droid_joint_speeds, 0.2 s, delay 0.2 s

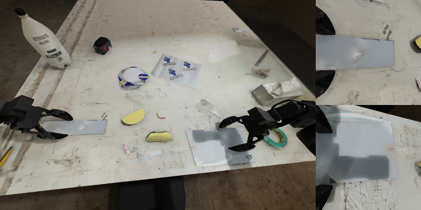R joints 26 -62 -10 -110 -2 6 79, 268 -334 9, -11 50 -86, 99 5 -10, 93. L joints 9 66 -2 -94 5 -3 -74, 346 382 13, 2 -50 -86, -100 -1 -2, 68. Camera 161 15 520, 50 -8 -86, -6 -100 6

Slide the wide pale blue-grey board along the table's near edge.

[0.09, 0.02, -0.06, -0.04, 0.01, -0.01, -0.01, 0.12, 0.51, 0.04, 0.39, -0.22, 0.02, 0.05, 0.13, 0.46]
